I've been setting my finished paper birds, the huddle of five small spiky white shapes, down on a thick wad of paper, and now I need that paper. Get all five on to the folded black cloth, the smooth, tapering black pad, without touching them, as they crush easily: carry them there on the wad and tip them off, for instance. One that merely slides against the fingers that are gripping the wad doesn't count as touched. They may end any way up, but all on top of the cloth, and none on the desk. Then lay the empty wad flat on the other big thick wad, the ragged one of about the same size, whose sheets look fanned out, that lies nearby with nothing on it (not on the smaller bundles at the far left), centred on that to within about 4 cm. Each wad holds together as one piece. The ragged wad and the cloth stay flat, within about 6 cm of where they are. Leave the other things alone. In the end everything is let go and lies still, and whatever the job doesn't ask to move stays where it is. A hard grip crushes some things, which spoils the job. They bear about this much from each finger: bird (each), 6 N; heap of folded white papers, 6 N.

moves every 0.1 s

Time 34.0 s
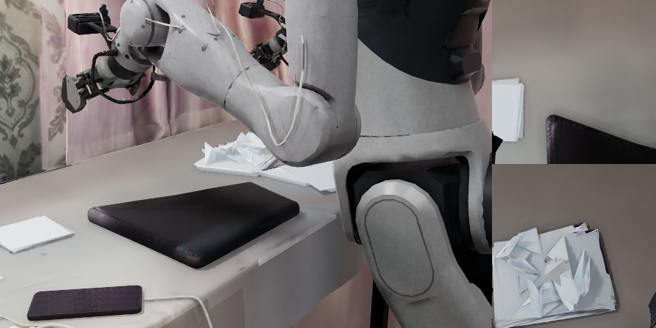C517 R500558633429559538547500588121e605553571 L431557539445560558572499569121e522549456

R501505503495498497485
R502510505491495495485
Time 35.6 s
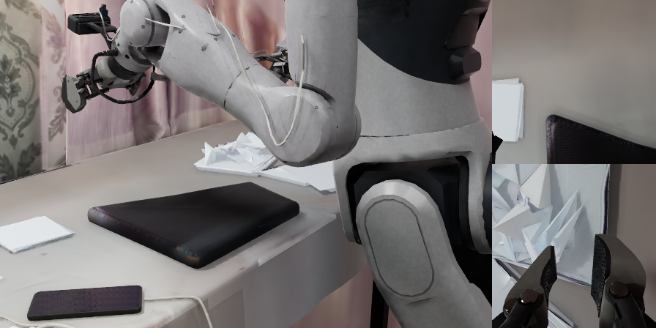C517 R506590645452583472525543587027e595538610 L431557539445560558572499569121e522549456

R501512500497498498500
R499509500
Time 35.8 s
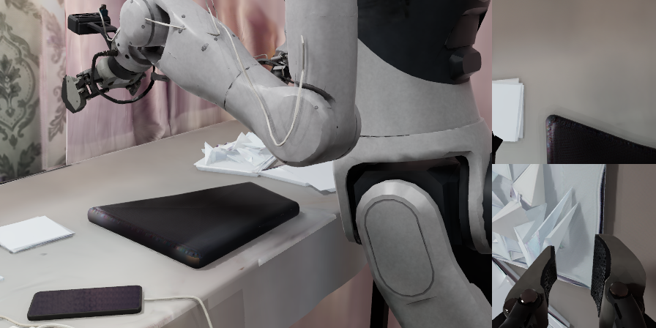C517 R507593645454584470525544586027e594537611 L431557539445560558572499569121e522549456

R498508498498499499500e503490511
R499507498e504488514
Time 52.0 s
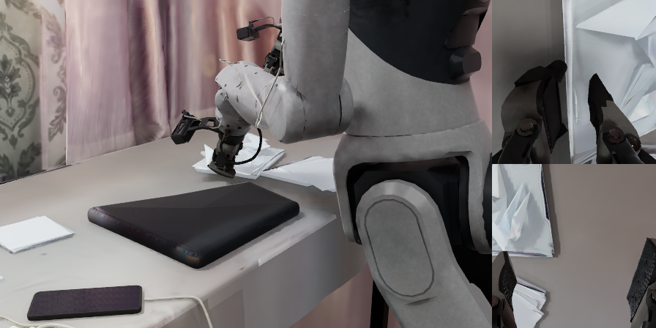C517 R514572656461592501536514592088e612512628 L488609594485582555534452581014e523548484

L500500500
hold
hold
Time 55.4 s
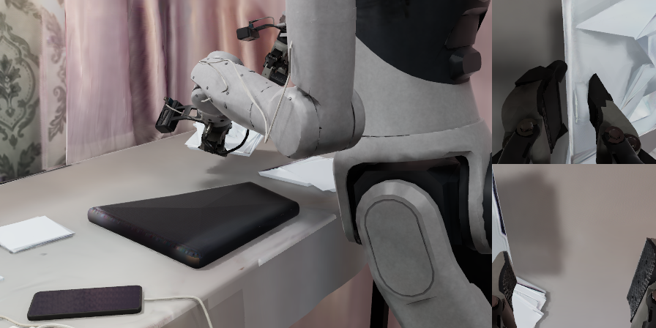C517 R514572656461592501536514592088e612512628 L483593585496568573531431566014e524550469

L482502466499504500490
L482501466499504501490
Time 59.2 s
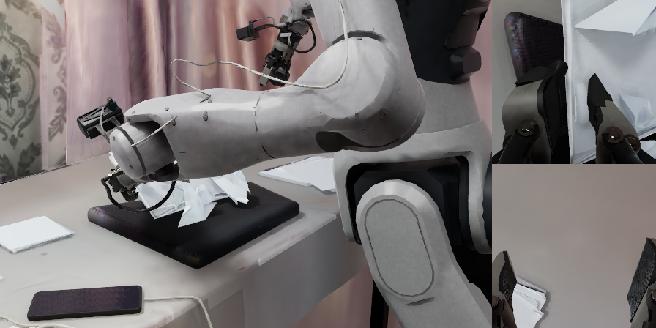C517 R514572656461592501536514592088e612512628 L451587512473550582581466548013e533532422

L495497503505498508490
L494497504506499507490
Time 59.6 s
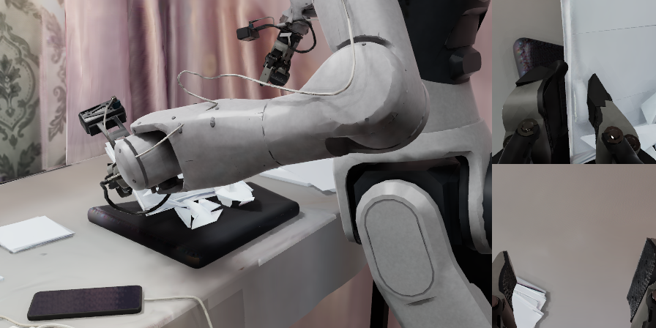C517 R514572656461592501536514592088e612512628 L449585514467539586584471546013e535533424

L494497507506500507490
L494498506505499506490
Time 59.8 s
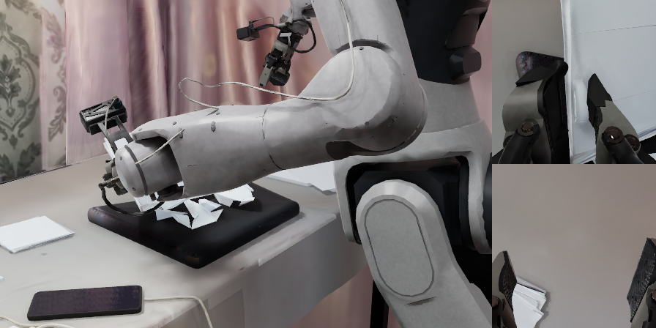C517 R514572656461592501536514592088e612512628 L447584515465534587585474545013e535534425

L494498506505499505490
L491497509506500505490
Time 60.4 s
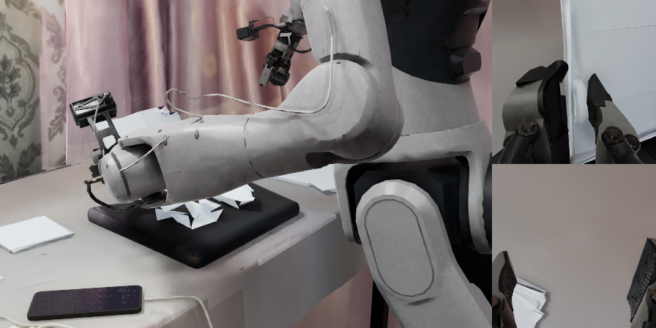C517 R514572656461592501536514592088e612512628 L440580521464523590588476541013e528538429

L489483511500504496490e477496492
L489475512498506491490
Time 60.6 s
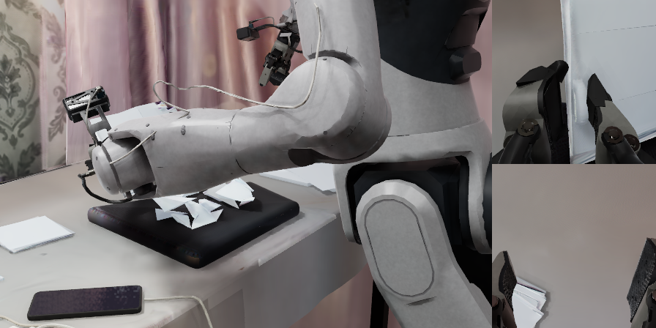C517 R514572656461592501536514592088e612512628 L439577523468525591588471539012e524537428

L490478508499504496490
L495491503
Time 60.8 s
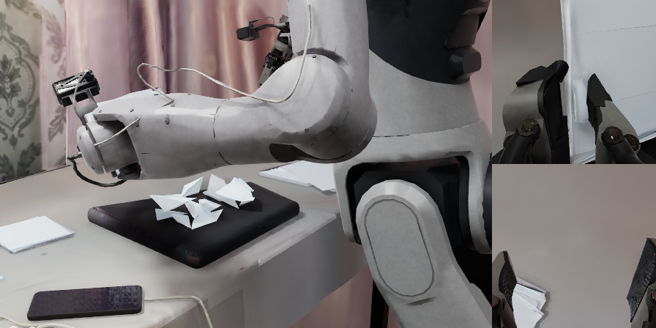C517 R514572656461592501536514592088e612512628 L437573525470526592588470537012e521537427

hold
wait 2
L499494510497502495490
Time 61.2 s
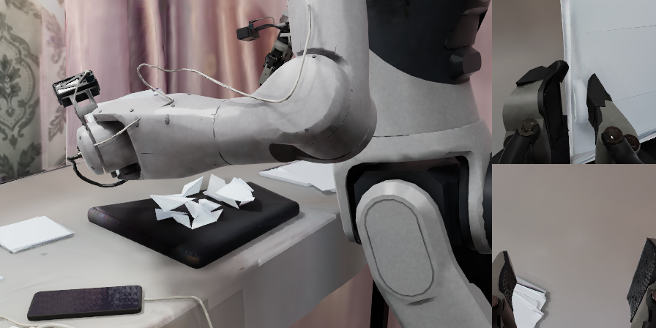C517 R514572656461592501536514592088e612512628 L437573525471528592588469537012e520537427

L498487520494505490490
L500478528493507488490
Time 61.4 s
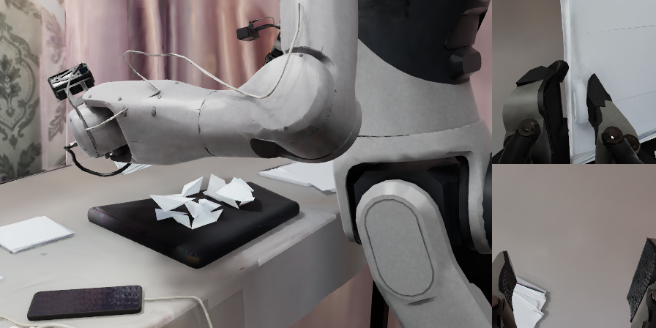C517 R514572656461592501536514592088e612512628 L437571530477535591586463535012e515536427

L503478530493507486490
L510480532493507486490
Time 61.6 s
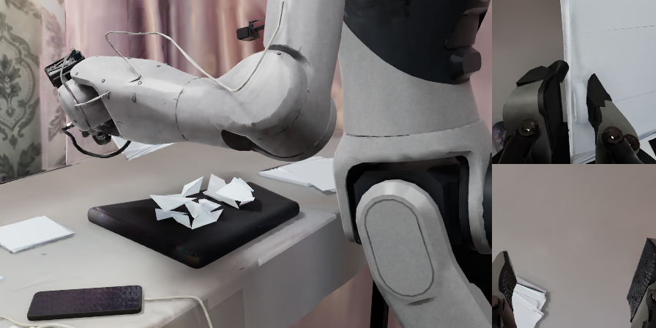C517 R514572656461592501536514592088e612512628 L438567535486542590583455534012e508536429

L514482532493507486490
L510488520496505492490
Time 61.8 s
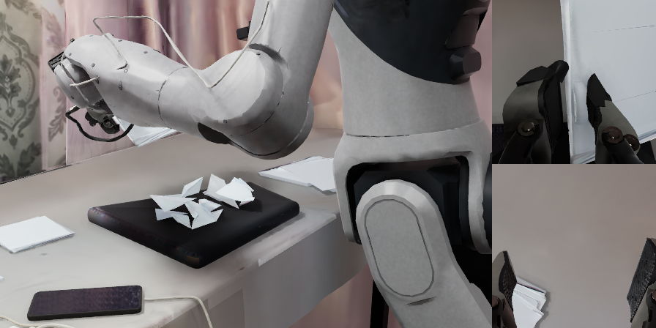C517 R514572656461592501536514592088e612512628 L441564541494546588580449532012e502536432

L512491518497504493490
L520494522494504488490
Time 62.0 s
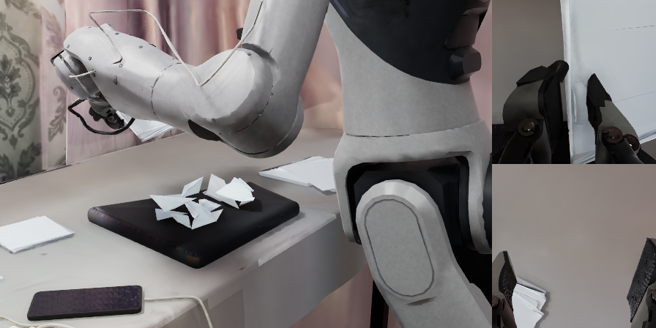C517 R514572656461592501536514592088e612512628 L443563544499550587577445533012e500536434

L518492520496505491490
L519493519496504492490
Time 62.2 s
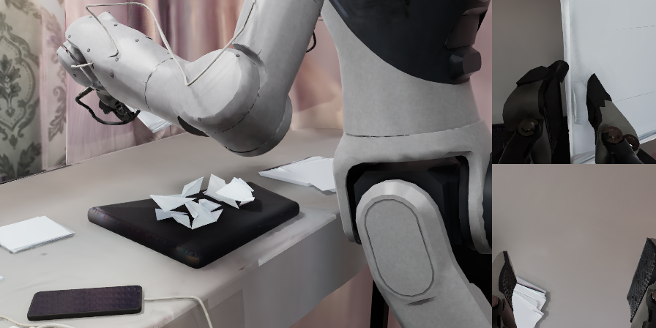C517 R514572656461592501536514592088e612512628 L447561548505553585574441532012e497537437

L525498520494503490490
L528496521496504490490
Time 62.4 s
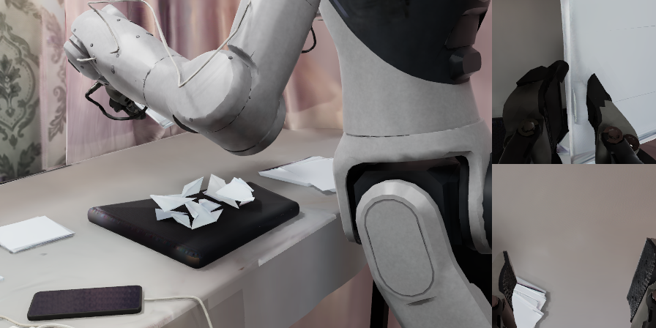C517 R514572656461592501536514592088e612512628 L452561552511556582570437534012e495538440

L528498519495503492490
L530501518494502493490
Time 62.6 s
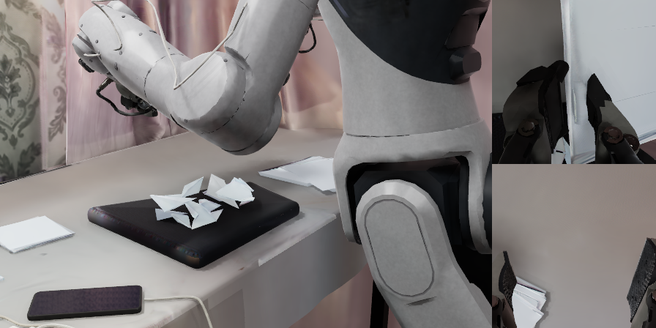C517 R514572656461592501536514592088e612512628 L458561555515558580567434536012e494539442

L535501519494503493490
L522500512496502496490
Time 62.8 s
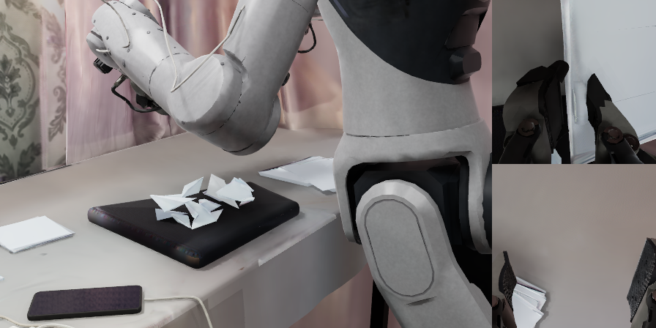C517 R514572656461592501536514592088e612512628 L464562559519561577564433537012e494539445

L521501511496502497490
L527505512495502496490
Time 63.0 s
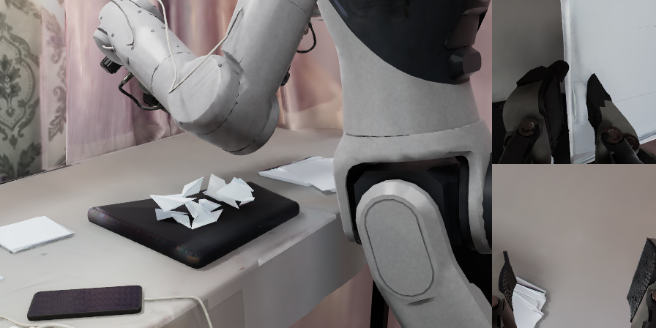C517 R514572656461592501536514592088e612512628 L468562561520563575563433539012e493540447

L536506515495503495490
L523503509497501497490
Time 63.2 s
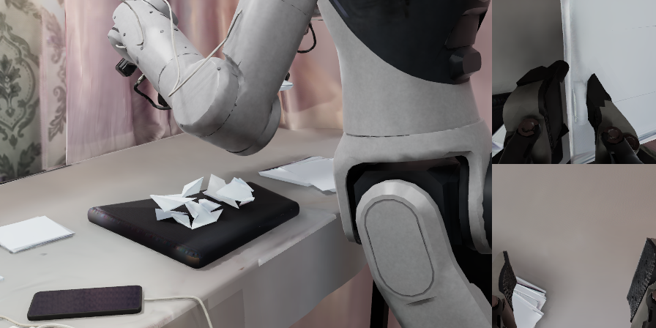C517 R514572656461592501536514592088e612512628 L474563563523564573561432540012e494541449

L523504508497501497490e496499502
L528508509496501496490e497500504
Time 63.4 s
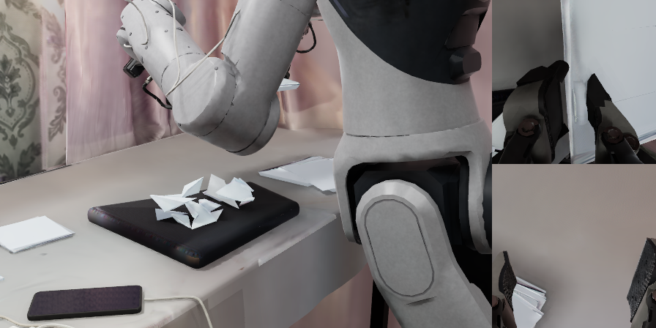C517 R514572656461592501536514592088e612512628 L478565565525566571560432542012e494541450

L536510511495502496490
L522505507497501498490
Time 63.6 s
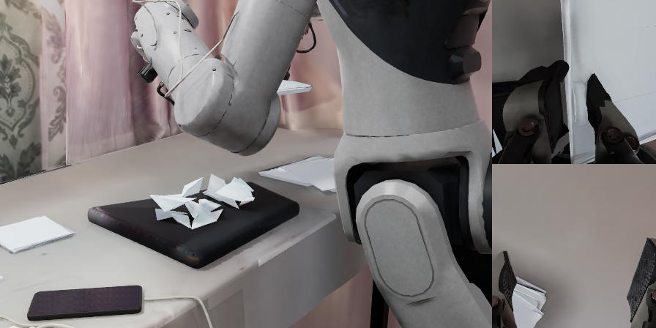C517 R514572656461592501536514592088e612512628 L484567567527567569558432544012e494541451

L523505507
L528509508499501499490
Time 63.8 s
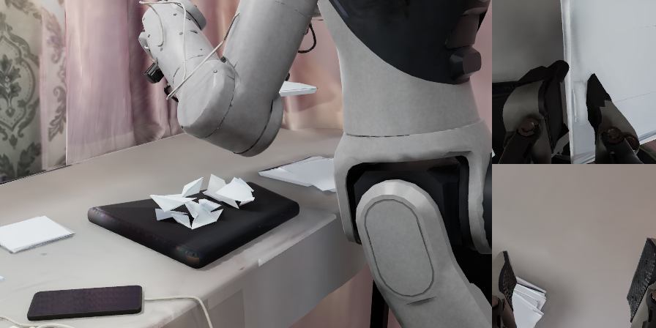C517 R514572656461592501536514592088e612512628 L488568568527568569559432544012e495542452

L539512508498502497490
L524508505
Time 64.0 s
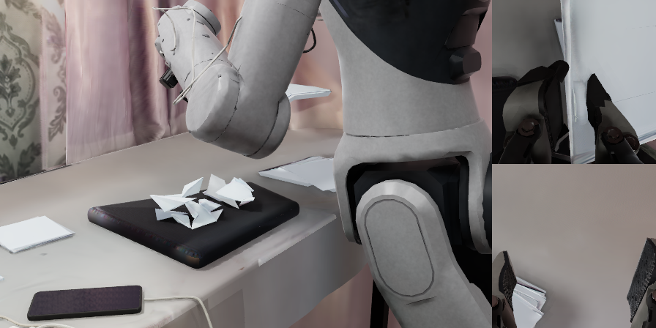C517 R514572656461592501536514592088e612512628 L495570570529568567558431544012e497543453

L523509504
L527513505
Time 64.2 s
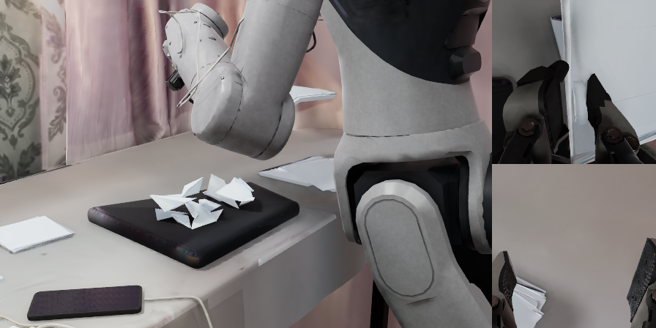C517 R514572656461592501536514592088e612512628 L499572571528568568558432544012e499544453

L537516505
L524510503
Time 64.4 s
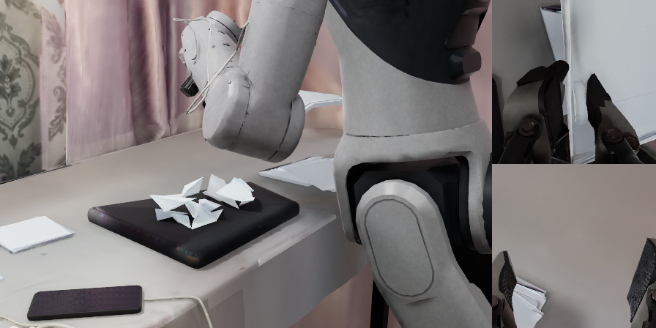C517 R514572656461592501536514592088e612512628 L505575572529568567558431544012e502545453

L522513503
L524519504
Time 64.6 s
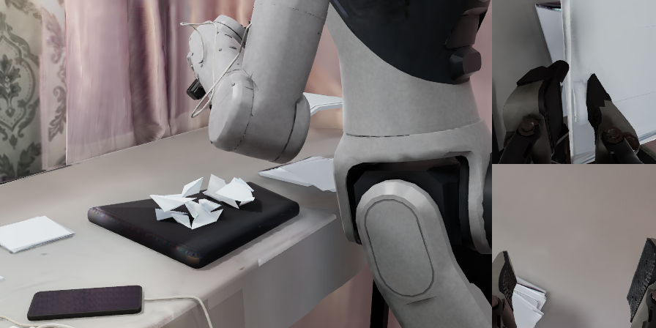C517 R514572656461592501536514592088e612512628 L508577573528568568558432544012e505546453

L533524503
L521515501
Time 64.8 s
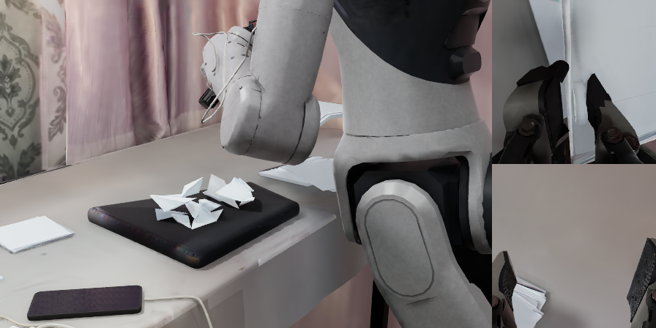C517 R514572656461592501536514592088e612512628 L514581573529568567558431544012e508546453

L518517500
L519524501
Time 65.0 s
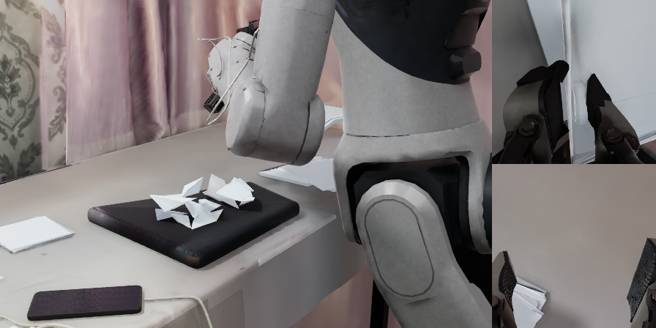C517 R514572656461592501536514592088e612512628 L517585574528568568558431544012e510547453

L526531499
L517519499
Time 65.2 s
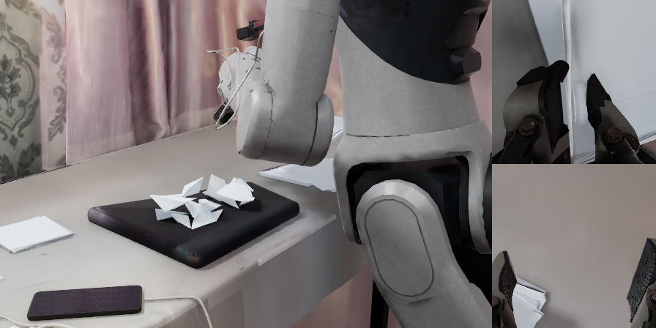C517 R514572656461592501536514592088e612512628 L521590574529568567558431544012e512547453

L511518499495500504490
L508519500493499508490
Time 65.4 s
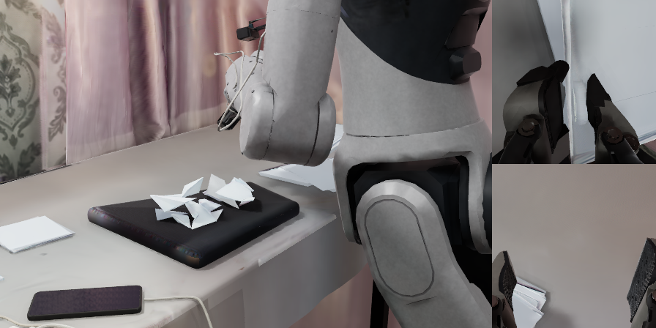C517 R514572656461592501536514592088e612512628 L522594574525572565560436547012e513547454

L512519500493500507490
L507510500497501504490
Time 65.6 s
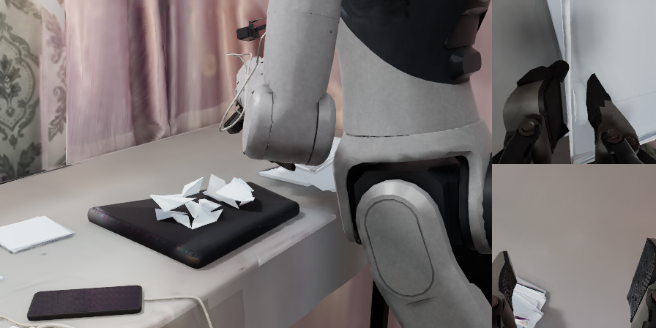C517 R514572656461592501536514592088e612512628 L524597573522575562563440550012e513548455

L504508500498501504490
L501510499497500505490
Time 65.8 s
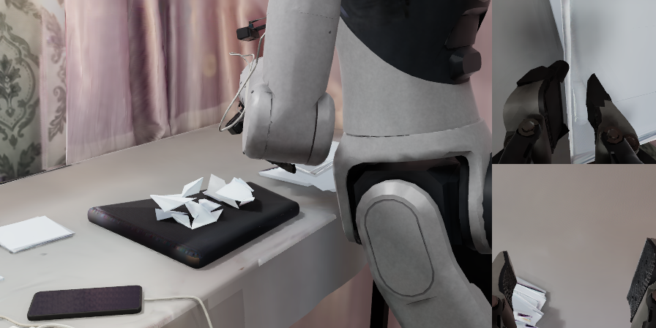C517 R514572656461592501536514592088e612512628 L524599573520577561565443550012e513548456

L503511499496500504490
L503508500497500503490
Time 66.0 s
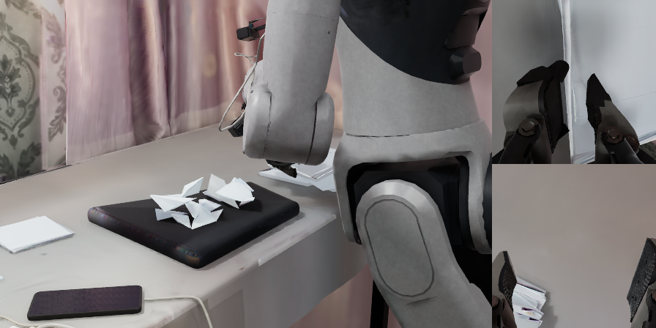C517 R514572656461592501536514592088e612512628 L525601573518579559567447552012e513548457

L503507500498500502490
L502507499498500502490
